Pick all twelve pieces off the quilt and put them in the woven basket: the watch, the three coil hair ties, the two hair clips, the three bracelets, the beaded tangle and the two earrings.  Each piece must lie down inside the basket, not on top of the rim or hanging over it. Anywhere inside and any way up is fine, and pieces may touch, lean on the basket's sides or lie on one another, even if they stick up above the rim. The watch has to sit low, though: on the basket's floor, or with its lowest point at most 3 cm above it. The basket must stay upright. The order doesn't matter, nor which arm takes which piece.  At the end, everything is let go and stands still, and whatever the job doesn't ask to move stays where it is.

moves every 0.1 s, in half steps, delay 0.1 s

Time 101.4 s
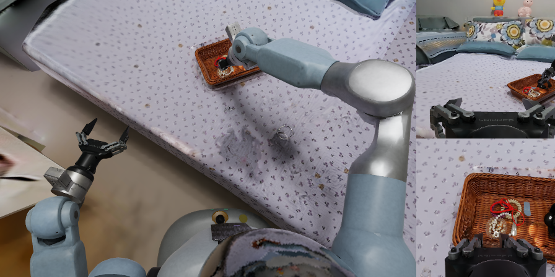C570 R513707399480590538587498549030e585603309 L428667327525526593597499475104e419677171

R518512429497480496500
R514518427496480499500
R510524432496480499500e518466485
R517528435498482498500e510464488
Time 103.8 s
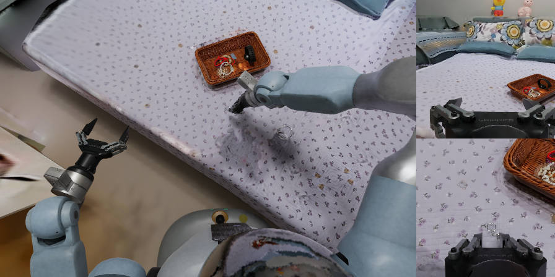C570 R521725364470592524560499580030e592590304 L428667327525526593597499475104e419677171

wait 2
R498504502
R495508505
R494508503
R494510503
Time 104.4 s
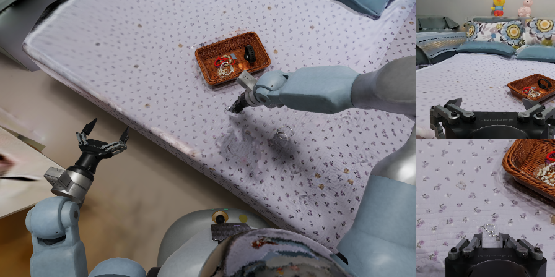C570 R521726365471592524560498580030e591591305 L428667327525526593597499475104e419677171

R493512505
R492510503
R492510503
R493512505
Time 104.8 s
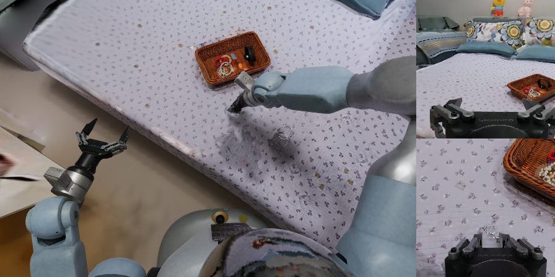C570 R520728366471592524560498580030e590592306 L428667327525526593597499475104e419677171

R494510503
R496510501
R496512501
R496512501
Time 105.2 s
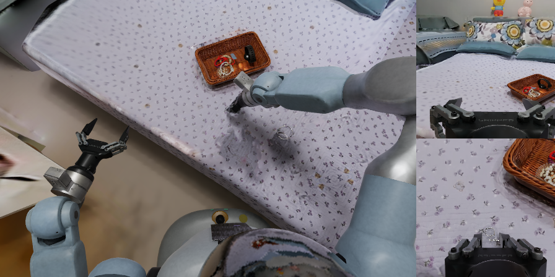C570 R519729367470592524560498580030e589594306 L428667327525526593597499475104e419677171

R498510500
R498510500
R500512498
R500512498
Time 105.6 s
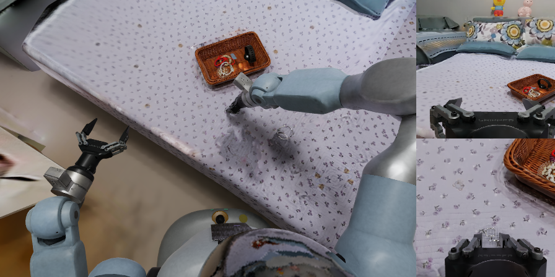C570 R519731367470592524560498580030e588595307 L428667327525526593597499475104e419677171

R500514498
R500500500
R500500500500500500500
hold
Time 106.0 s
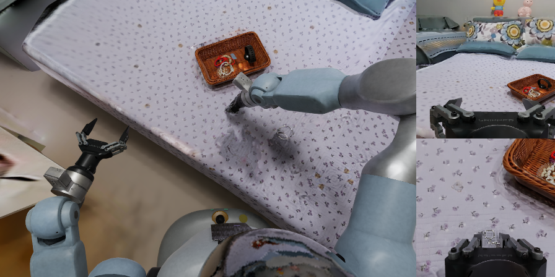C570 R519731368470592525560498580030e588596307 L428667327525526593597499475104e419677171

hold
R500504498500500500488
R500506498500500500488
R502504498500500500474
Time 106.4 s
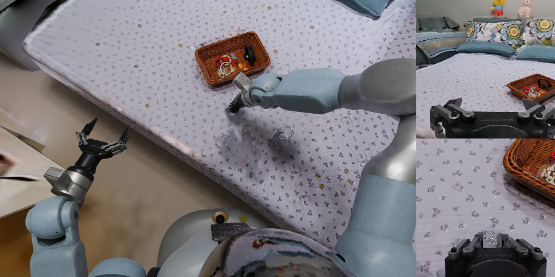C570 R518731368469592525560498580021e588596307 L428667327525526593597499475104e419677171

R502504498500500500480
R502502498500500500486
R502502498500500500486
R502502498500500500486
R502488498
R502472498
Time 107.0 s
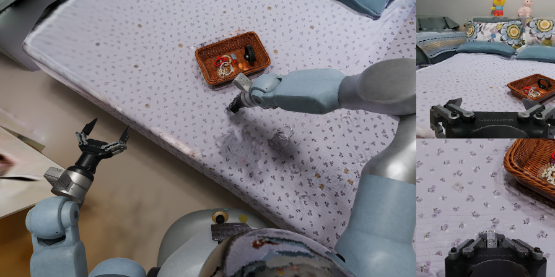C570 R518731367469592525560498580015e589594307 L428667327525526593597499475104e419677171

R502448500
R500432500
R498452500
R496484501
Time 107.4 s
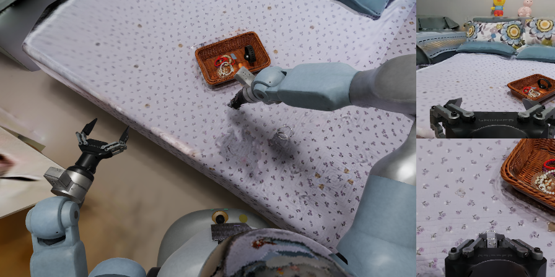C570 R519722368470592525560498580015e590590305 L428667327525526593597499475104e419677171

R499502496
hold
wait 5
R507484521500504500490
R512470543500510500490
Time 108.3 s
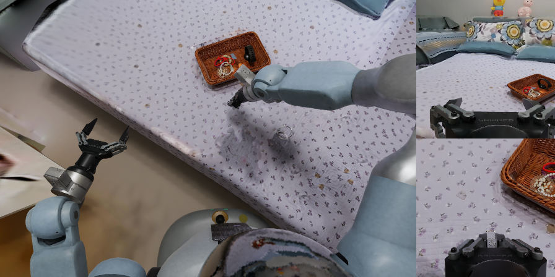C570 R519721368470592525560498580015e591588304 L428667327525526593597499475104e419677171

R513458561504512501490
R511458563505510503490
R513466561502510502490
R516468566504510501490
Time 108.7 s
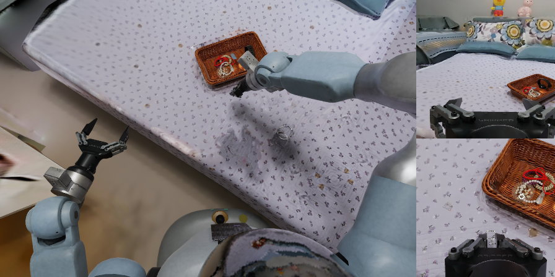C570 R521714378471592527566499575015e590587304 L428667327525526593597499475104e419677171

R514472567504510501490
R516478566502512502490e475500508
R516484566502510502490e471504510
R520488570504510499490
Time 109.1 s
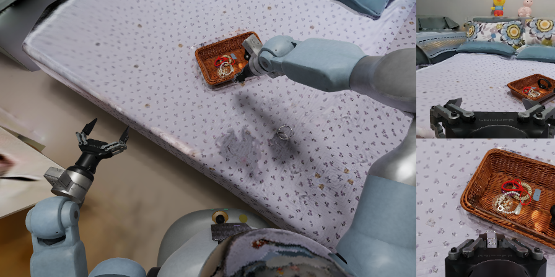C570 R524709390471591530571499570015e587588305 L428667327525526593597499475104e419677171

R522496570504512499490
R518502566502512502490
R517512564502510502490
R518518566504510501490
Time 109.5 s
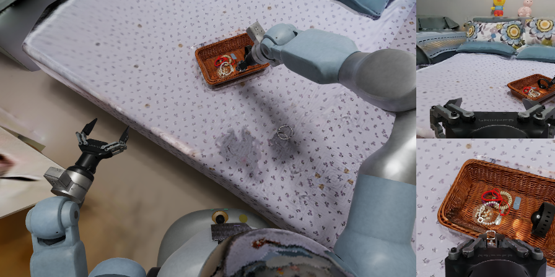C570 R528709403473590534577499564015e583593308 L428667327525526593597499475104e419677171

R514530559504512501490
R514538553502512502490
R510544541502510502490
R508540531502508502490
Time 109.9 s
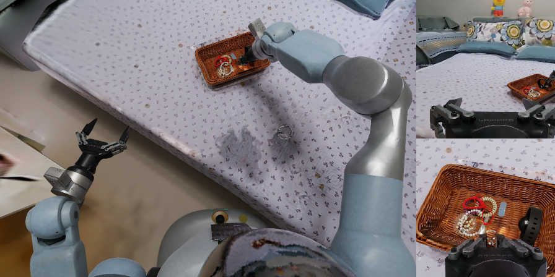C570 R530716413474589537581499558015e578603311 L428667327525526593597499475104e419677171

R507532523502506500490
R502516514
R499512510502504502490
R500516512
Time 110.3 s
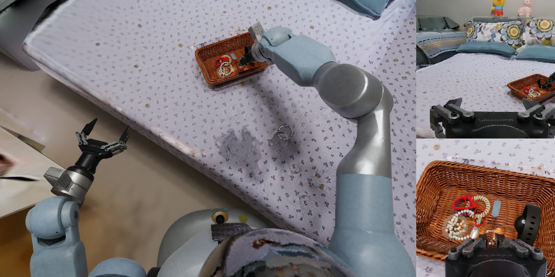C570 R531722417475589539584499554015e575611312 L428667327525526593597499475104e419677171

R501520508
R501514508500502500490
R501510510502504500490
R501512508
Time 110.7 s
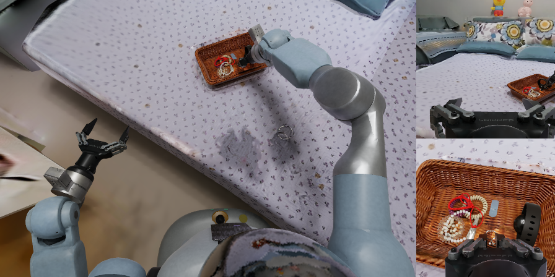C570 R532726418476589540585499553015e574614313 L428667327525526593597499475104e419677171

R499514504
R499510506500502500490
R499504506500502500514
R499498504502500500514
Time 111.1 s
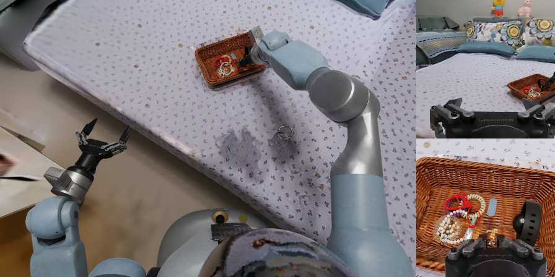C570 R532728419476589540586499552015e573616313 L428667327525526593597499475104e419677171

R498498502502500500511
hold
R500496502
hold
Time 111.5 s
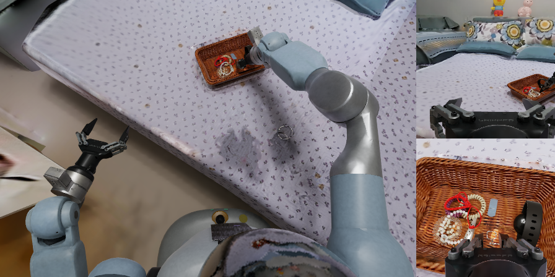C570 R532729419477588540586499552027e573616313 L428667327525526593597499475104e419677171

R500496502
R501496504
R501496504
R500496502
R500496502
R501496504
R501496504
R501496504
R500496502
R500496502
R501496504
R501496504
R501496504
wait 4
R502470498500502500500
R503440493498504500500
R504424487
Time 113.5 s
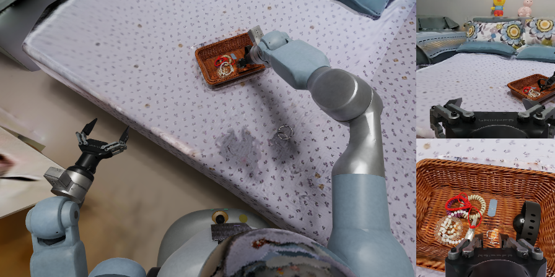C570 R532723418477589540586499550027e575611312 L428667327525526593597499475104e419677171

R505428481500502498500
R511444464498504498495
R512450454498504500495
R520470441
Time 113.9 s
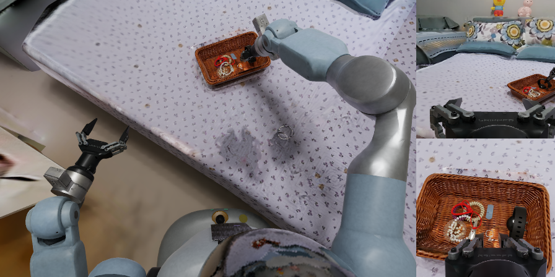C570 R536710413480589541588499547024e583599309 L428667327525526593597499475104e419677171

R521486432496502501500
R524500426
R524506428498502498500
R526510428498504498500
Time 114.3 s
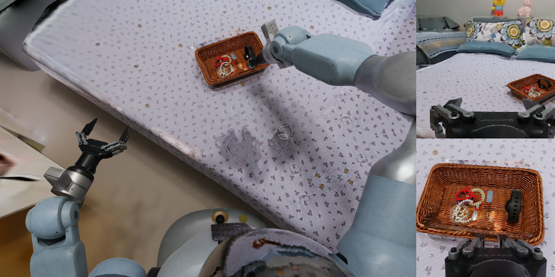C570 R540708402480589541589499545023e592591305 L428667327525526593597499475104e419677171

R521514424496504499500
R526514428
R524516430496502501500
R528518429496504501500
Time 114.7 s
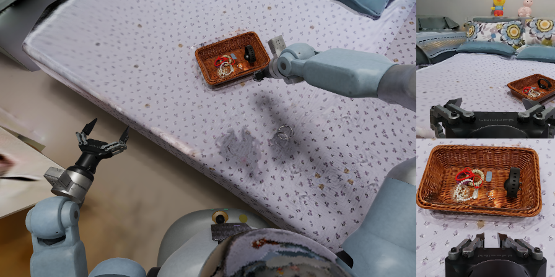C570 R547710387482590540591499542023e602586298 L428667327525526593597499475104e419677171

R526518430e533484475
R524518430498502498500e533488473
R526518430498504498500
R526518430496504499500
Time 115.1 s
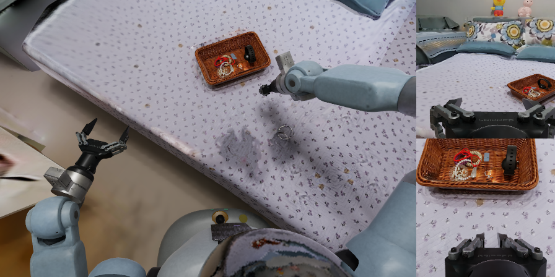C570 R552713374484590539592499539023e609584293 L428667327525526593597499475104e419677171

R526518430496504499500
R525516432
R526518430498502500500e549514465
R526518430498504500500e551518462
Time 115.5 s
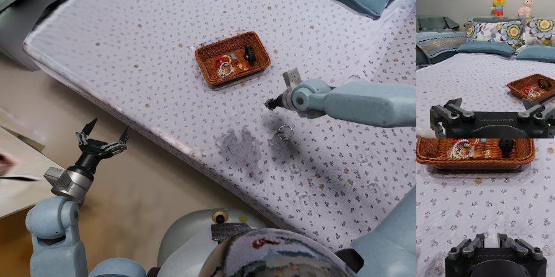C570 R558716363486591539593499537023e616584288 L428667327525526593597499475104e419677171

R522518430496504501500
R522518428496504499500
R527516432
R514510456e531514473
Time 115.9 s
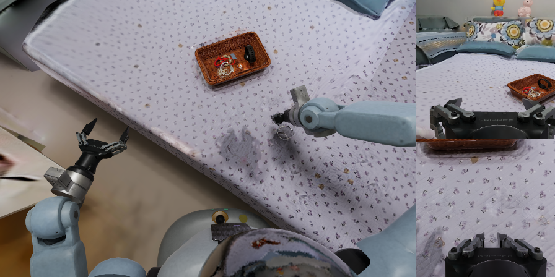C570 R564720348488592538594499534023e625587280 L428667327525526593597499475104e419677171

R513510462498502500500e529518474
R513510462
R514514454498502500500
R508506473
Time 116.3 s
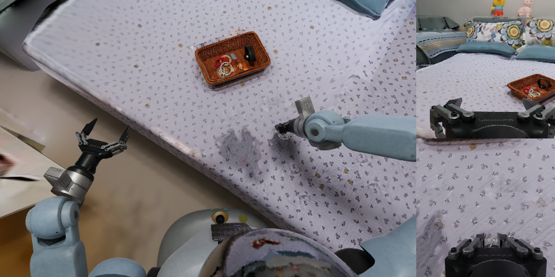C570 R567722342488592537594499533023e630589276 L428667327525526593597499475104e419677171

R505504481
R509504480500502500500
R509506477
R505504481
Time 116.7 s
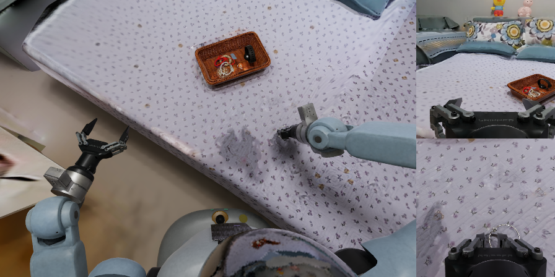C570 R569723337489592537595499532023e632590273 L428667327525526593597499475104e419677171

R506504485
R506504485498502500500
R506502485
R506502485e514512484
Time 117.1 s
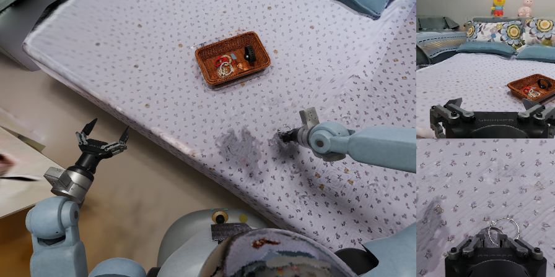C570 R570723334489592537595500531023e634591271 L428667327525526593597499475104e419677171

R505502489e510512488
R499502494
hold
hold
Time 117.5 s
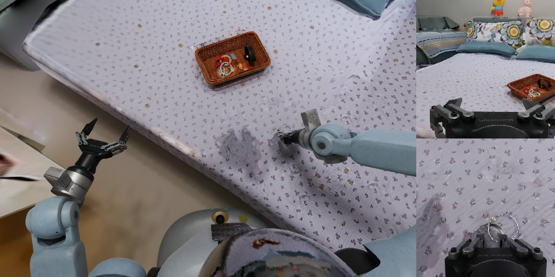C570 R571724333489592537595500531023e635592270 L428667327525526593597499475104e419677171

hold
R496506503
R495510505
R499508506
R499508506
R497510508
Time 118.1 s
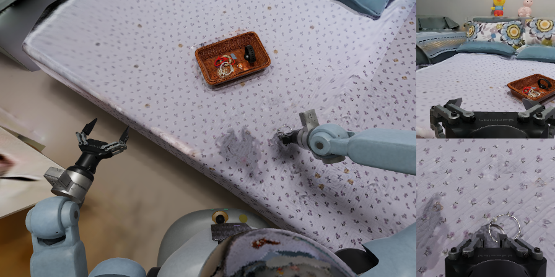C570 R570725334489592536595499531023e634592271 L428667327525526593597499475104e419677171

R497508505
R499508504
R497510507
R497508507
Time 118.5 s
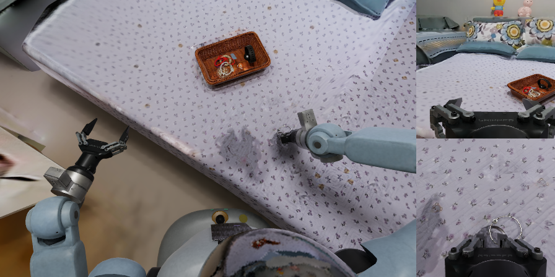C570 R569727335489592537595499531023e633593273 L428667327525526593597499475104e419677171

R497508507
R497512507
R499510504
R500508502
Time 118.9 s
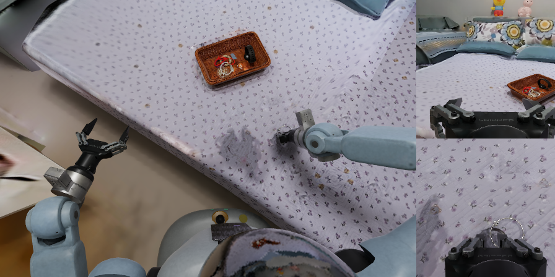C570 R569729336489592537595499531023e632594275 L428667327525526593597499475104e419677171

R500508502
R502512500
R500500500
R500500500500500500500
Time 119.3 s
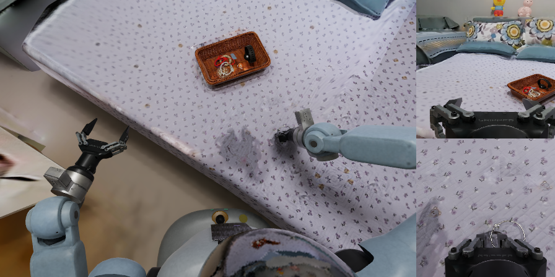C570 R568729337488592538595500531023e631594276 L428667327525526593597499475104e419677171

hold
hold
R502504498500500500491
R502508498500500500491
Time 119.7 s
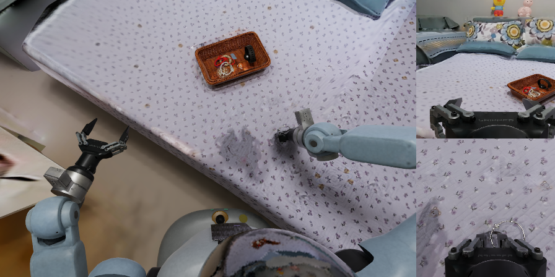C570 R568729337488592538595499531021e631594276 L428667327525526593597499475104e419677171

R500508498500500500481
R501506496498500500485
R501504496498500500494
R501504496
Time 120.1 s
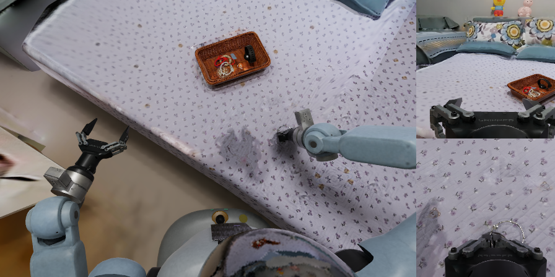C570 R568730338488592538595499531004e631594276 L428667327525526593597499475104e419677171

R501504496
R501504496
R501488494
R501474496
R498446500
R499428504
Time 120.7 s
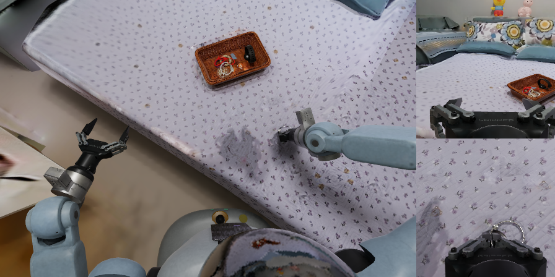C570 R568726336488592537595500531004e632593274 L428667327525526593597499475104e419677171

R497452505e520494467
R499482504e510506486
hold
hold
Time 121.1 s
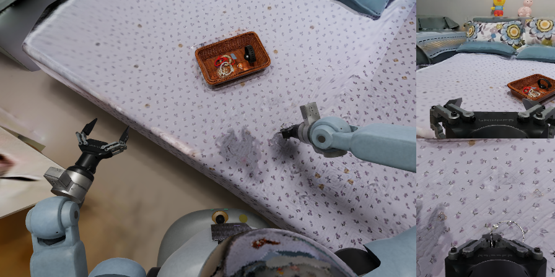C570 R568719337488592537595500531004e635591270 L428667327525526593597499475104e419677171

hold
R481494523
R464490546
R458484563
R462486562504500499497
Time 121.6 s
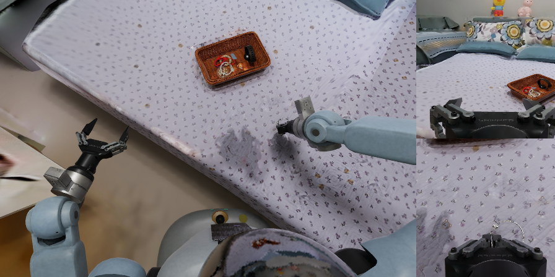C570 R562717343488592537595500531004e630590276 L428667327525526593597499475104e419677171

R460486562e469510541
R460488558e471514538
R458488561
R458488561
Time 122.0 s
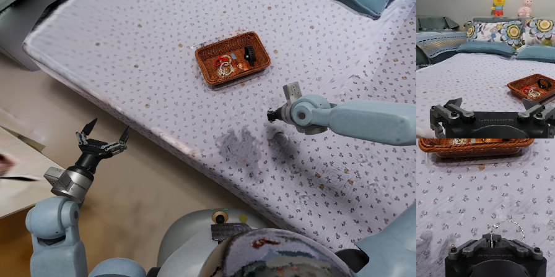C570 R555715353488592538595500531004e624590283 L428667327525526593597499475104e419677171

R460486560504500499497
R460486560
R460488558
R458486561e466514531
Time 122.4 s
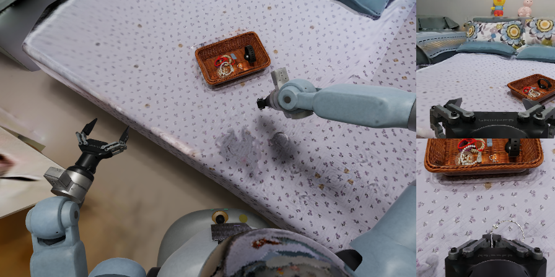C570 R546713365488591539595499531004e615590291 L428667327525526593597499475104e419677171

R458486561504502501497e466516529
R458488561
R460488558
R458486563
